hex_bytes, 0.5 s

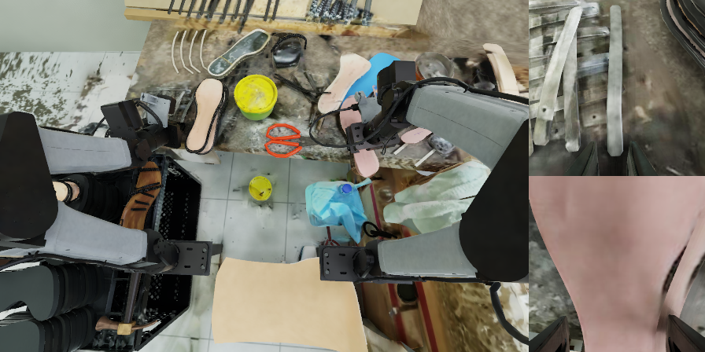R 241 554 247, 1 99 13, 99 -3 15, 60. L -279 573 327, 19 69 69, 97 -1 -25, 20. Camera 586, -4 96 28, 100 4 0

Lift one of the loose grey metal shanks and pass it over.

7FB80280C80080080065C7D77FC838800800800CC1
